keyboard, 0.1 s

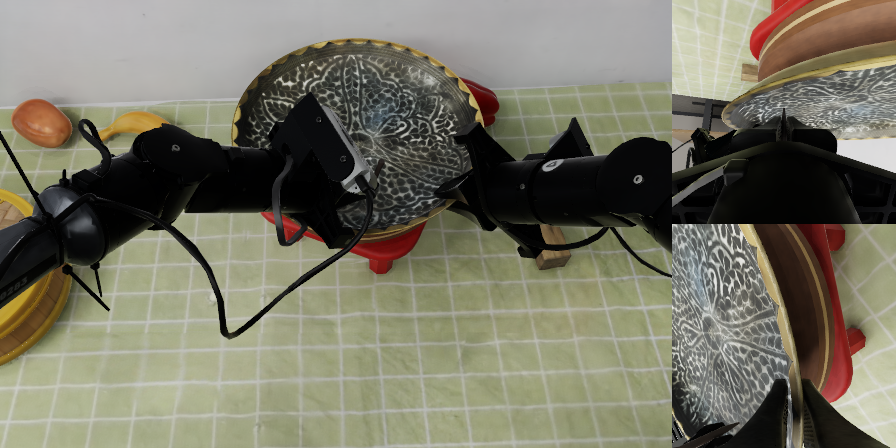R 117 528 356, -52 72 46, 53 70 -49, 6. L 24 511 357, 75 56 35, -43 1 90, 5. Camera 709, -1 86 52, 100 1 0

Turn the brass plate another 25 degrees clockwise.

R> a2 s2 e1 x6 L> x5
